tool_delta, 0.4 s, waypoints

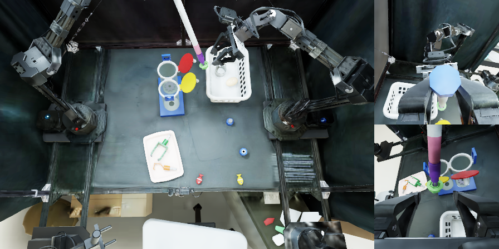R 93 682 456, -75 62 -22, -2 32 95, 52. L -25 470 526, 98 17 -8, -3 -30 -95, 14. Camera 1021, 0 96 29, 100 0 0

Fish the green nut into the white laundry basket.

R500495540501500501501 L496497500500501499486
